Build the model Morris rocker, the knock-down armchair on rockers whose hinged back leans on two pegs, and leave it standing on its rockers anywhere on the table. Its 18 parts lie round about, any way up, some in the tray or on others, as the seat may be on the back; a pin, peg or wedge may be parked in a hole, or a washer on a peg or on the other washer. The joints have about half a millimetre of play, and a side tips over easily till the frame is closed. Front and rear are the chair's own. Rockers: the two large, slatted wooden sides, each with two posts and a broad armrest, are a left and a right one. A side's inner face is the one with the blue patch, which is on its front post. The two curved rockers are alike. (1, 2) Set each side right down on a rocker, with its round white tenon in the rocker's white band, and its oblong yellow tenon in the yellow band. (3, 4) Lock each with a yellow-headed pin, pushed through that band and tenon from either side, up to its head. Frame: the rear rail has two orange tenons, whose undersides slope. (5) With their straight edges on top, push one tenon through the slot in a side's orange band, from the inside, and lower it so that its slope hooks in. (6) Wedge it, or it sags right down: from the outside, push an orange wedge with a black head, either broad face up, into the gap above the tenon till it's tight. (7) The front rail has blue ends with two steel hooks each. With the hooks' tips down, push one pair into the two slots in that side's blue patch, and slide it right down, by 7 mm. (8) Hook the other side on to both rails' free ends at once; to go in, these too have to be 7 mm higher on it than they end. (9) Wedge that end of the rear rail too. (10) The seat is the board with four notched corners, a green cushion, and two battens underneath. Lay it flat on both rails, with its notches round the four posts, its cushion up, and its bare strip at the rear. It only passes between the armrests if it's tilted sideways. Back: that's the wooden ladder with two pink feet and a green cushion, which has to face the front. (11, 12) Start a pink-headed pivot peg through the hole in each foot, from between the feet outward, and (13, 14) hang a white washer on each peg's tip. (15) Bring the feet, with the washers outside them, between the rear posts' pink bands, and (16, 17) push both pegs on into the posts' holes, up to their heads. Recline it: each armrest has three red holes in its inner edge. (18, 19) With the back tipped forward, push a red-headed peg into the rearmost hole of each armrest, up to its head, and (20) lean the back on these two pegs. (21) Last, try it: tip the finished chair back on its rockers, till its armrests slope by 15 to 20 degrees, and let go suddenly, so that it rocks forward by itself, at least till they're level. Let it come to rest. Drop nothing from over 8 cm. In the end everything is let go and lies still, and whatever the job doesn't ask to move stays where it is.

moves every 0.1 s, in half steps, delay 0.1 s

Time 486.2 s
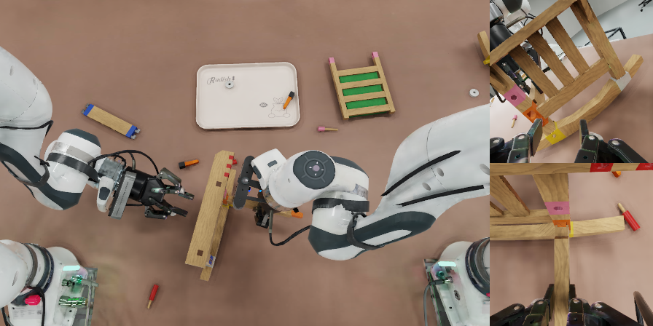C570 R503743308475597507524499597017e597599284 L460741309592525471462555426043e389605312

L500484514474476498500
L500482510476478498500
L500482508478480496500
L500482508478482496500
L498484504480484496500
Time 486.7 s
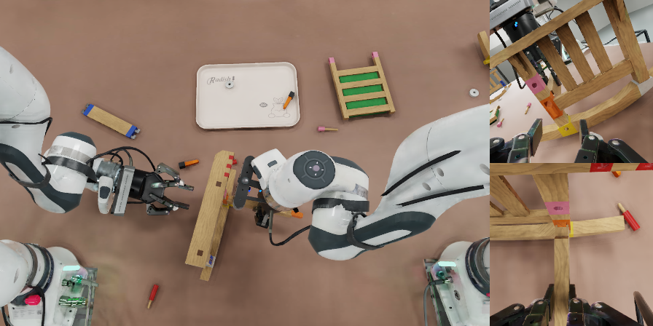C570 R504743308475597507524499597017e597599284 L461740313596521480472548417043e388606314

L498486498484490498500
L498488494488494498500
L498488490490496498500
L500488490490496498500
L500488490490496498500
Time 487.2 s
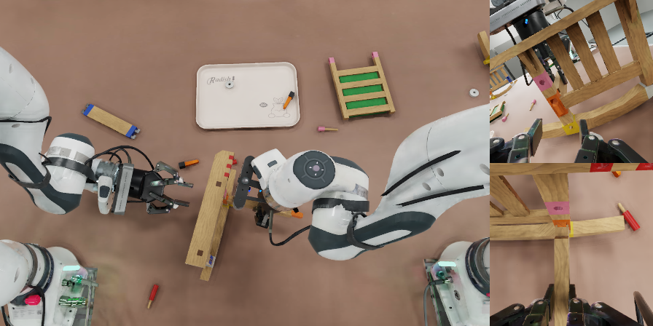C570 R504743308475597507524499597017e597599284 L461739314596520483475545414043e388606315

L498490490492496498500
L500492492
L500494496
L502496500
L502496502
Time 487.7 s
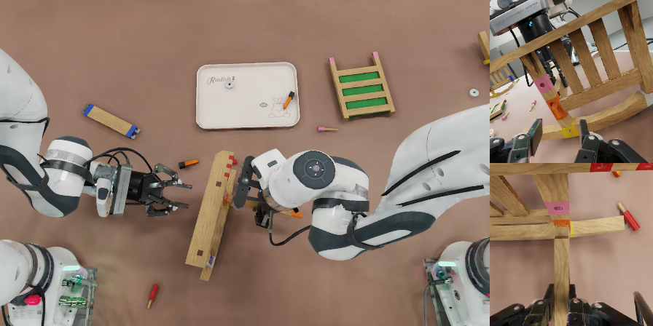C570 R504743308475597507524499597017e597599284 L460739313597519484477542412043e387606315

hold
hold
hold
hold
hold
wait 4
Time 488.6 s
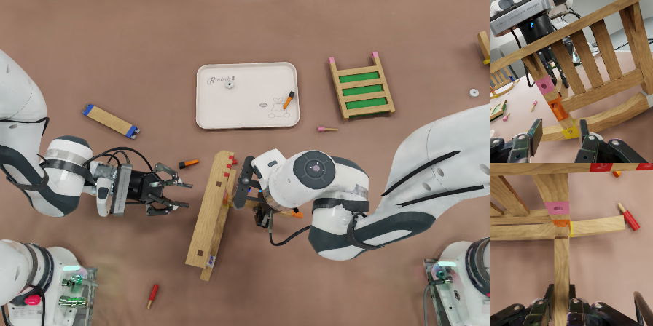C570 R504743308475597507524499597017e597599284 L461738314597518484478542412043e387606314

L500496514490488498500
L500490532478476496500
L494492546472466496500
L484496554468460496500
L468514560468460502500
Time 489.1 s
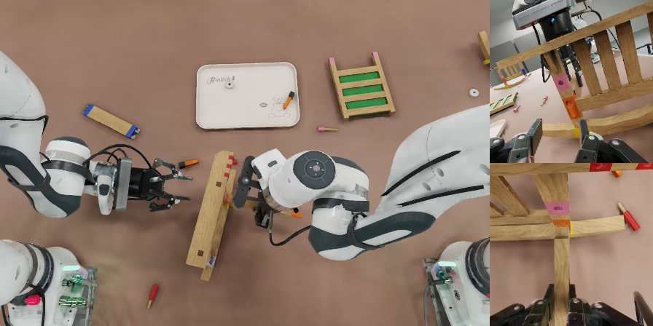C570 R503743308475597507524499597017e597599284 L461737320599516496491532406043e386606315

L454528562470460508500
L462528546478472508500
L452540542480474512500e468508518
L444550542478474516500e466508520
L444550538480476516500
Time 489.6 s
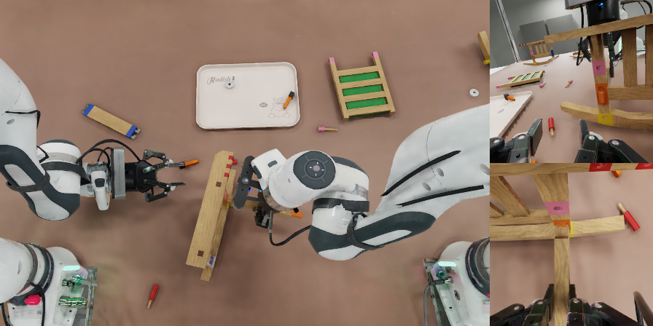C570 R503743308475597507524499597017e597599284 L454741330597522513510517402043e382606316

L446548534480478514500
L452544524480480512500
L460542518480482510500
L464536516480482508500
L472532512484486504500
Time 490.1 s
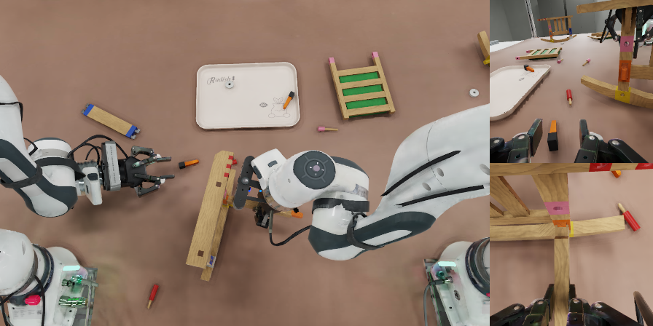C570 R503743308475597507524499597017e597599284 L445746337592532523521509403043e372606318

L482528506484488502500
L488526502486492502500
L494526498488494502500
L494524502488494500500
L494522504488494500500
